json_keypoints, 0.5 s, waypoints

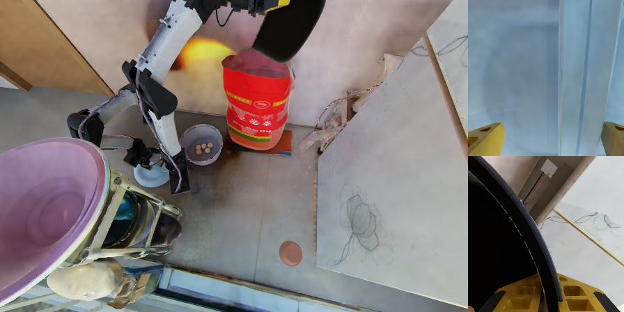R 465 -161 797, 81 -57 -10, -41 -68 61, 5. L -146 69 41, 2 2 -100, -76 -65 -3, 73. Camera 103 -595 1050, 17 41 -90, 88 -47 -5
{"right": {"points": [367.4, -91.9, 810.0, 469.8, -152.5, 790.0, 459.8, -169.3, 805.0]}, "left": {"points": [-147.4, 66.3, 161.4, -181.0, 38.8, 40.3, -110.0, 99.0, 42.7]}}

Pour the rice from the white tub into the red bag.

{"right": {"points": [359.4, -59.3, 807.4, 452.6, -135.5, 810.4, 442.2, -145.0, 824.6]}, "left": {"points": [-125.3, 54.6, 231.3, -150.0, 20.1, 109.8, -88.1, 89.6, 113.2]}}
